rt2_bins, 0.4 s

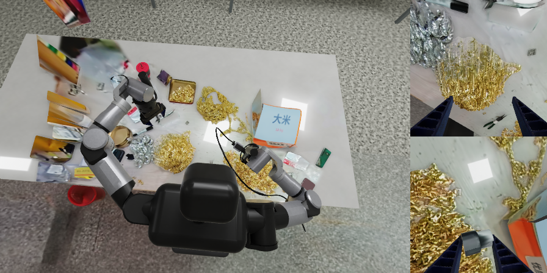R 335 -245 105, 36 9 -93, 84 -46 28, 38. L 435 274 242, -5 -5 -100, 71 -70 0, 75. Camera 58 -12 1209, 30 2 -95, 8 -100 1

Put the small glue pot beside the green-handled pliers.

0 128 164 125 118 136 155 255 128 128 128 128 128 128 70
